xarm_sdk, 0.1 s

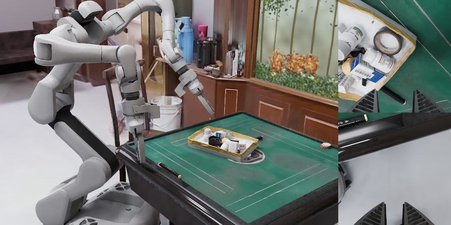R 446 -390 150, 14 -4 -99, 62 -78 11, 22. L 556 239 145, 62 -1 -78, -20 96 -18, 46. Camera 1032 -1661 847, -33 88 -34, 94 35 0
right.set_servo_cartesian([445.6, -389.8, 150.3, 173.4, -4.7, 39.3])
right.set_gripper_position(157)
left.set_servo_cartesian([556.3, 239.1, 145.4, -167.4, 36.7, -160.6])
left.set_gripper_position(329)

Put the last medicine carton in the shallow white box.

finish()
